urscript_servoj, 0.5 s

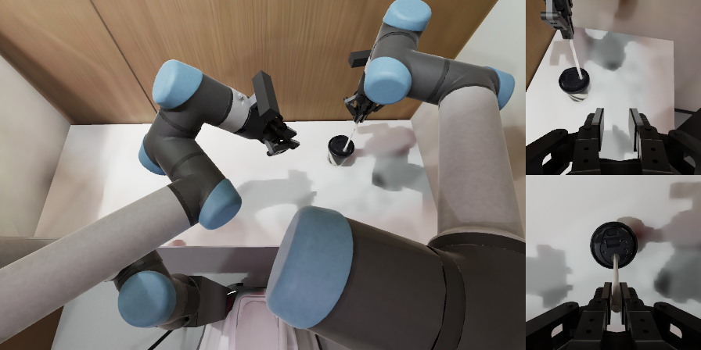R joints -202 -95 105 -99 -90 -32, 465 -288 277, 0 0 -100, 18 -98 0, 9. L joints -231 -110 123 -144 -110 21, 331 -81 367, 12 -70 -70, -99 -17 0, 24. Camera -14 -31 869, 45 2 -89, 0 -100 -2
servoj([-3.5169, -1.6665, 1.8304, -1.7354, -1.5699, -0.5545]) # right
rq_move(229) # right
servoj([-4.0279, -1.9142, 2.1436, -2.5185, -1.9240, 0.3735]) # left
rq_move(184) # left

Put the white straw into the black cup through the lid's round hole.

servoj([-3.5182, -1.6504, 1.8954, -1.8142, -1.5698, -0.5545]) # right
rq_move(228) # right
